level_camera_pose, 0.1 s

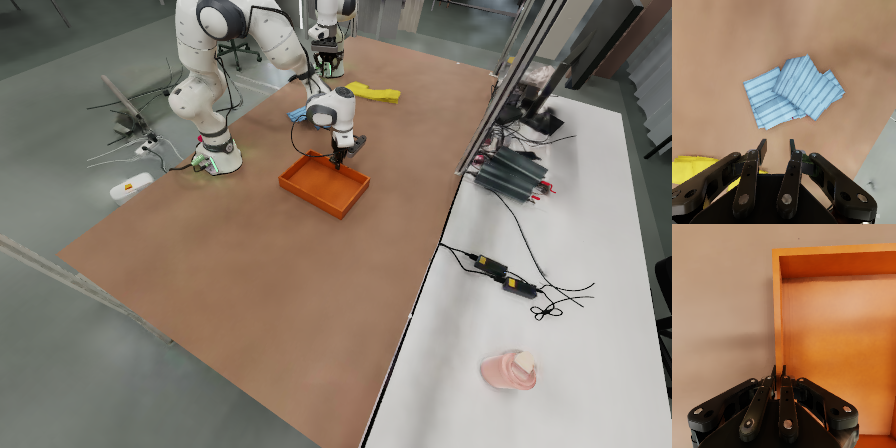R 50 841 922, -1 100 0, -53 0 -85, 9. L -14 676 1431, 0 100 0, -99 0 12, 40. Camera 877, 4 81 58, 100 -5 0
R513710481499600500447500415009 L497669608500600500401500512040

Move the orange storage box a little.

R512710481499600500447500415000
